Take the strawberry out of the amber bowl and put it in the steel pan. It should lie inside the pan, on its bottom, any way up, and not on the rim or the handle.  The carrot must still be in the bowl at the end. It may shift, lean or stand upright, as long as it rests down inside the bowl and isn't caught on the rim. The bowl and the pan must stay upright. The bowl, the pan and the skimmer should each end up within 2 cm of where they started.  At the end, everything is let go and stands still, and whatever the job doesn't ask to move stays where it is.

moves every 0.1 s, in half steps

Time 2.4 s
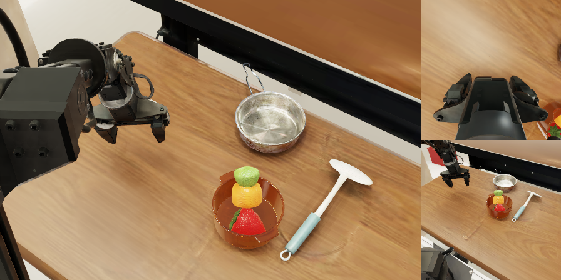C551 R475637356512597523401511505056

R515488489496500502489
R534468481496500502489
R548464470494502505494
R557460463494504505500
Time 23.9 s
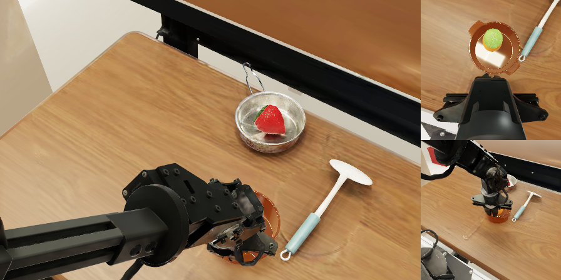C551 R503632313509595530404501527007

R499510488504508500500
R501508490504506500500
R501508488504506498500
R501508490504506498500
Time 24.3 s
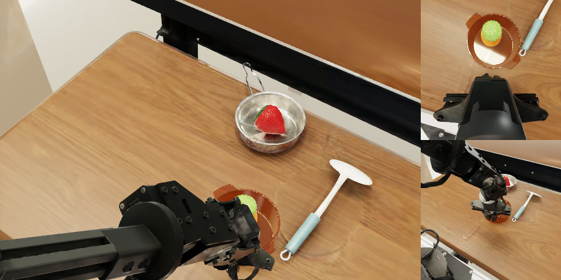C551 R503634311511594532404501529007

R499508490502506500500
R501504494502506500500
hold
hold
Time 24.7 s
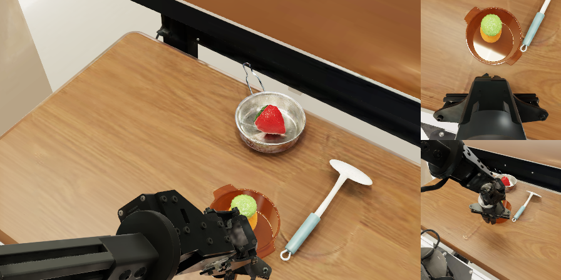C551 R502635309510594532405500530007

R504498502
R504498502
hold
hold
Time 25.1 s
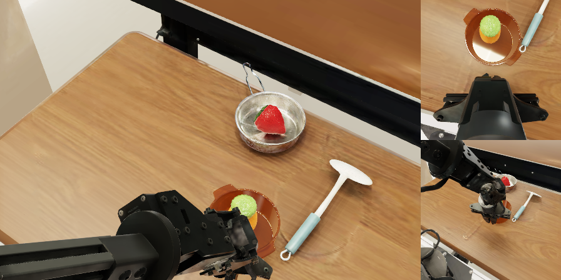C551 R502635310511594532405501531007

R502520504
R505540510
R501548512
R499544512496498504500
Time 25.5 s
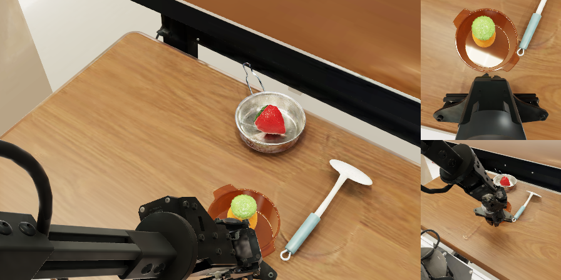C551 R505641311514593534406502534007

R499526508
R499512512
R504504522
R504504524
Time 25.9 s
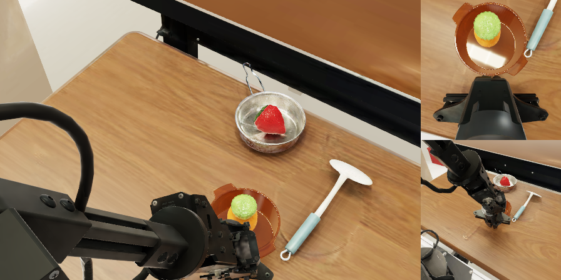C551 R504644313512594533406500533007

R506502522
R506500520
R506500518
R504500518
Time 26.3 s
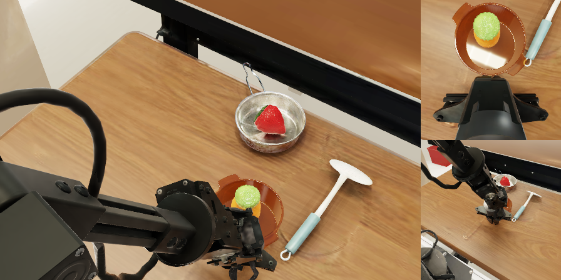C551 R505643316512594533406500534007

R506502518
R503502514
R503502508
R501500506
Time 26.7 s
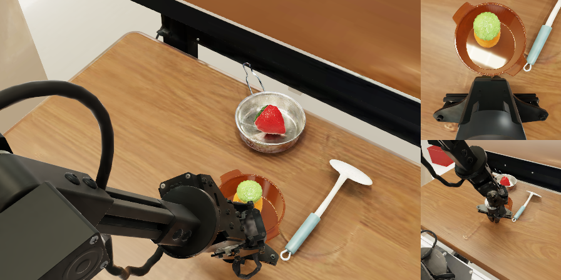C551 R506644318512594533406500534007

R500502504
R500502504
R501500506
R500500504
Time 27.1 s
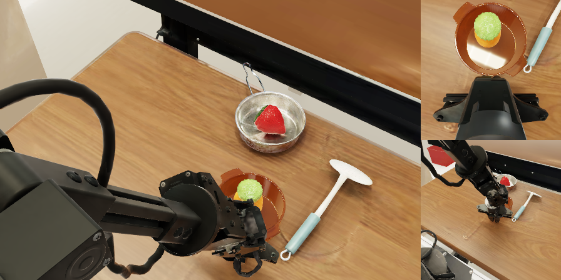C551 R506644318512594533406500533007

hold
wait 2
R497486492
R494470482
R489450487500500500539
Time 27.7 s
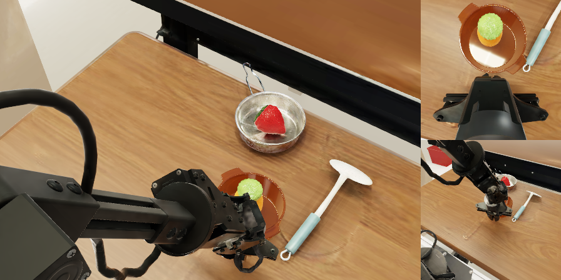C551 R505640317511594532405501531013

R487436493502502500539
R473428510502500498526
R462424525502500498508
R453444534504494498500
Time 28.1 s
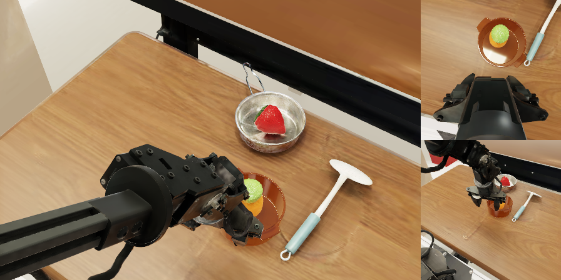C551 R499628319512594531406500534046

R456466530504496498500
R460482522
R468484519
R473488514
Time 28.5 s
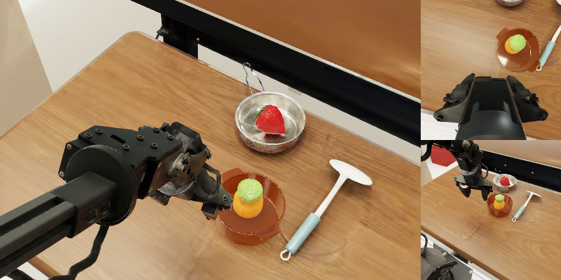C551 R493624324512594532406501533046

R481490510
R485492507
R485492507
R484492505
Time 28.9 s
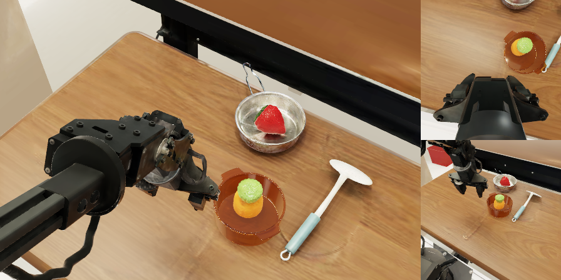C551 R490623326512594532406501533046

R486492505
R486492505
R490494505
R496498500
